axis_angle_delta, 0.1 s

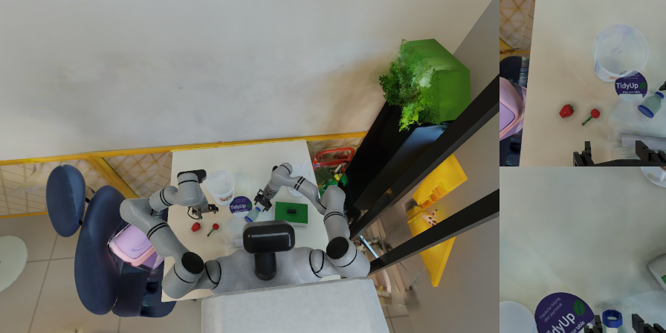R 359 -30 59, -1 27 -96, -70 -69 -18, 46. L 259 204 290, 15 1 -99, 3 -100 0, 64. Camera -148 41 1277, 52 -3 -85, -9 -100 -2

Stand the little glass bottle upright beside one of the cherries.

right position: -0.2 0.5 -1.1; rotation: -0.08 0.43 0.90 0.3; gripper: 4.6
left position: 0.0 0.0 0.0
